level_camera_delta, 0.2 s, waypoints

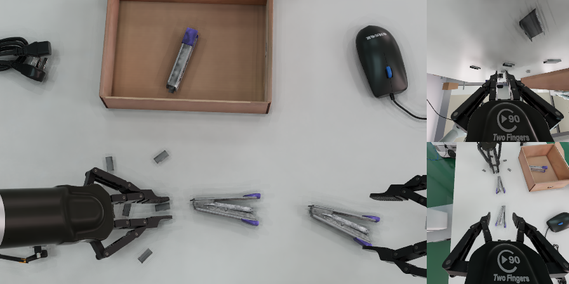R 191 740 86, -66 74 14, 21 0 98, 60. L -81 833 116, 76 64 14, -18 0 98, 22. Camera 847, -1 97 25, 100 1 0

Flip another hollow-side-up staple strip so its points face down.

R501500500500500500499 L500500501501500501501
